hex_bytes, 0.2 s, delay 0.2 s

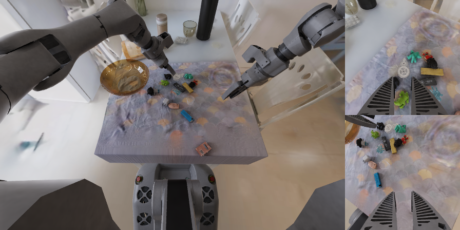R 257 501 393, -36 93 5, 87 32 38, 43. L -7 553 614, 40 87 29, 60 -1 -80, 43. Base. Head 0 60. Camera 633, 0 86 51, 100 0 0

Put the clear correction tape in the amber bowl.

8458137A57ED81B7E6A19800800800800800800A25800800800800800
